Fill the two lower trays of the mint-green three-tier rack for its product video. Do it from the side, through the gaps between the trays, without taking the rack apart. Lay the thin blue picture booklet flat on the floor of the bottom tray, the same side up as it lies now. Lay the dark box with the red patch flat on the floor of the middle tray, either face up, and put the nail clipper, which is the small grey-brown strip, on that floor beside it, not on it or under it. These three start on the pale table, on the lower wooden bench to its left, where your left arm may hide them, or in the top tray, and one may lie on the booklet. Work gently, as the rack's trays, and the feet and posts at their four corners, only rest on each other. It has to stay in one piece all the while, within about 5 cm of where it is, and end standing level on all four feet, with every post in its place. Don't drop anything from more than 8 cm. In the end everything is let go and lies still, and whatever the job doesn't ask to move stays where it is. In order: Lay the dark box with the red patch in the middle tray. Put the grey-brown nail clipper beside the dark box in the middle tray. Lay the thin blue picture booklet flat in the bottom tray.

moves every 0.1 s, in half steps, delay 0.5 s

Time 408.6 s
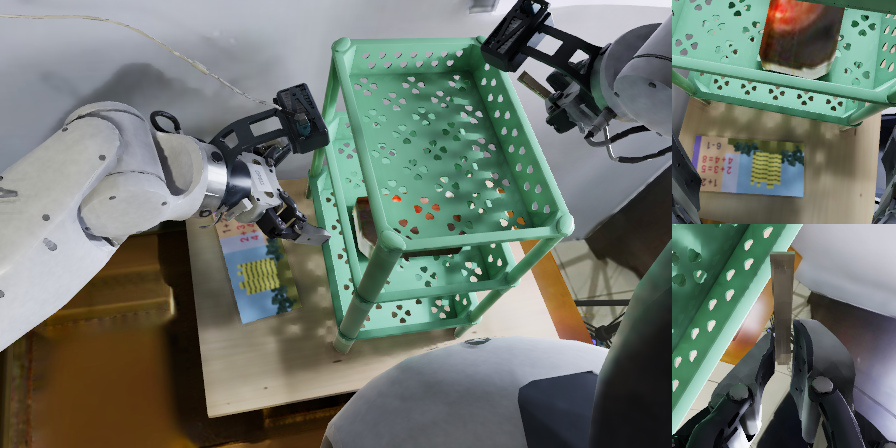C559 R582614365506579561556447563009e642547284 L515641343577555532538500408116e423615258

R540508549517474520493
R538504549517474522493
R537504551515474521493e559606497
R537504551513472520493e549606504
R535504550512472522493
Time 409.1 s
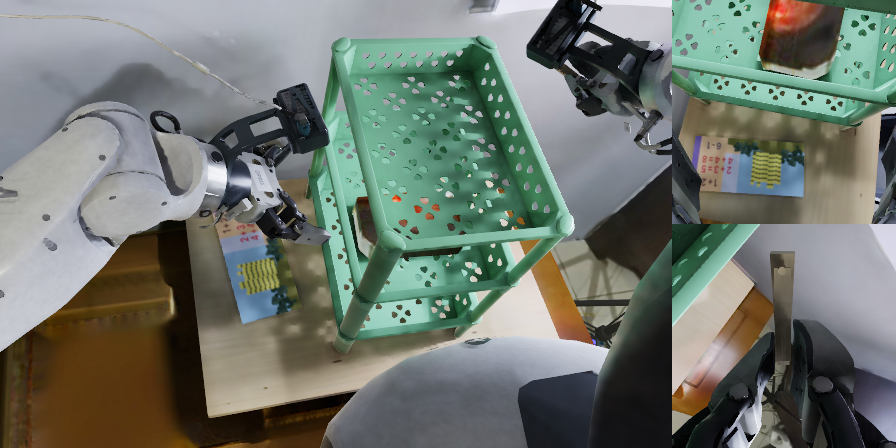C559 R591614377486568572549441565009e659559281 L515641343577555532538500408116e423615258

R537504551512474524493
R537508551512474524493
R536512548508472521493
R534520546504472520493
R532526541500472521493
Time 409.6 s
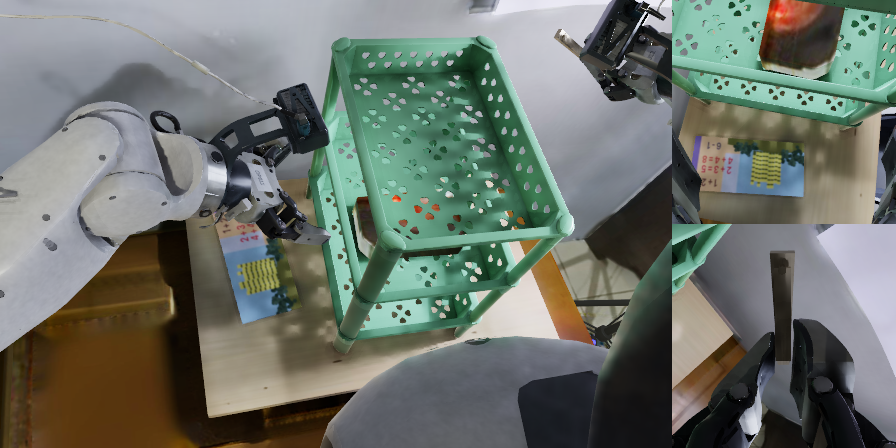C559 R598616389455553572540439569009e673582280 L515641343577555532538500408116e423615258

R530540532495470517493
R519554514485472510493
R511564499474476505493
R494562477467484499493
R486560464465490492493
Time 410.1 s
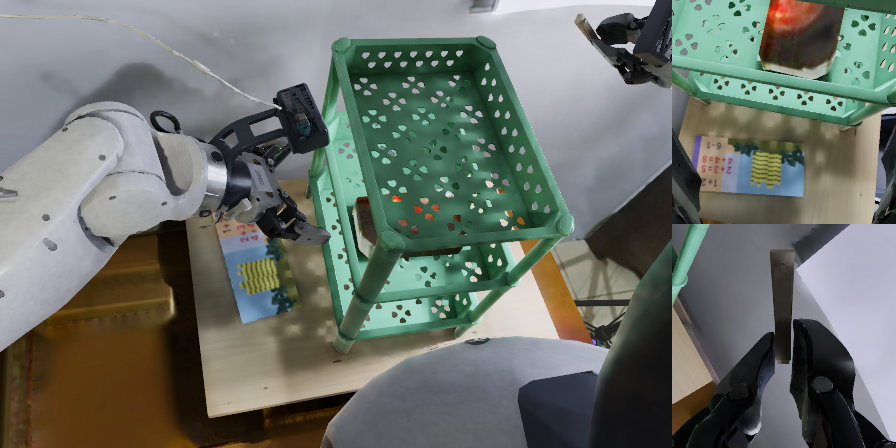C559 R604618399427534559532440574009e675595287 L515641343577555532538500408116e423615258

R486534471479494494493
R484532468479496492493
R480540456472498490493e479456506
R481526465479496492493e477452508
R487528467480496490493
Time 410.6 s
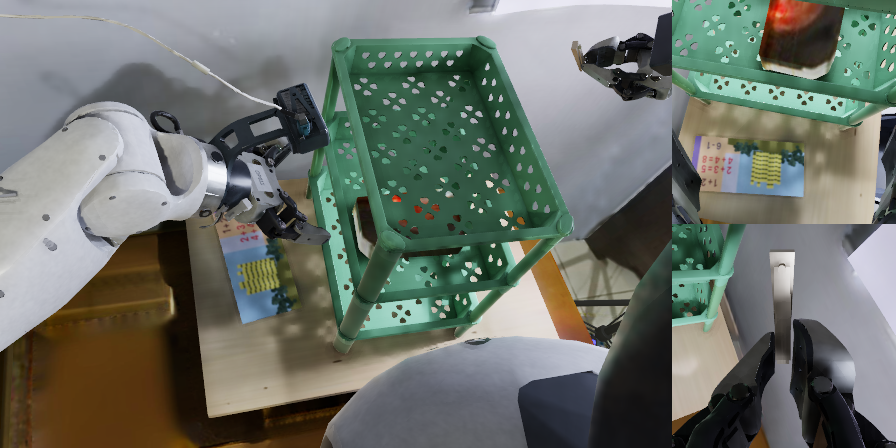C559 R606630398415538536519458589009e668587299 L515641343577555532538500408116e423615258

R485530466477498493493
R484530464478498491493
R492518479487498494493e474466511
R492512483491498495493e471466512
R494516484489500495493
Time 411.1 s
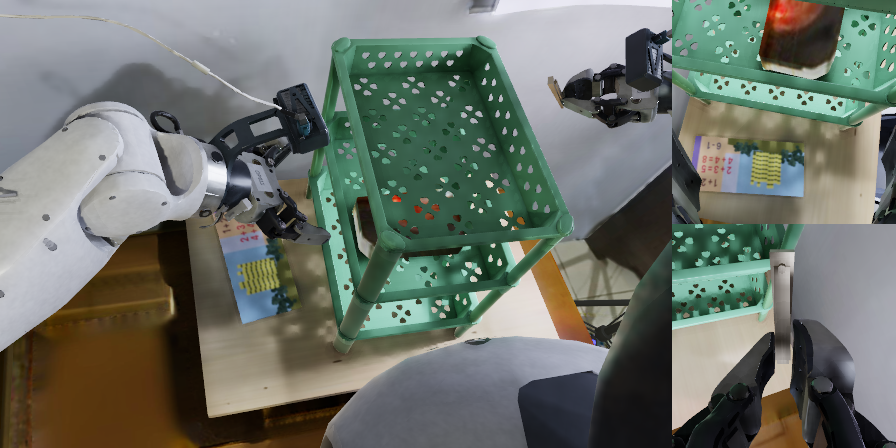C559 R602639389416549524514476596009e664580301 L515641343577555532538500408116e423615258

R493516481489498495493
R494512486491498495493
R495512488492500498493e473476513
R497510489492500498493e471476514
R499512489493500496493
